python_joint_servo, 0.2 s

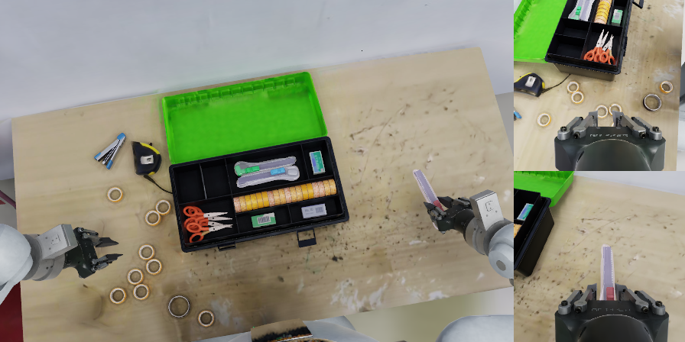R joints -8 -9 -85 121 75 -8 14, 290 -397 118, 52 11 -85, 21 -98 0, 28. L joints -57 3 124 -116 -29 21 46, 307 273 177, 10 -44 -89, -98 -20 0, 23. Camera 95 28 1340, 26 -5 -96, -19 -98 0
right.servo_j([-0.135, -0.165, -1.480, 2.106, 1.315, -0.136, 0.249])
right.gripper.move(0.028)
left.servo_j([-0.987, 0.045, 2.162, -2.031, -0.506, 0.372, 0.803])
left.gripper.move(0.023)

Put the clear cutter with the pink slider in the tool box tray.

right.servo_j([-0.115, -0.138, -1.437, 2.121, 1.250, -0.218, 0.188])
right.gripper.move(0.012)
left.gripper.move(0.022)
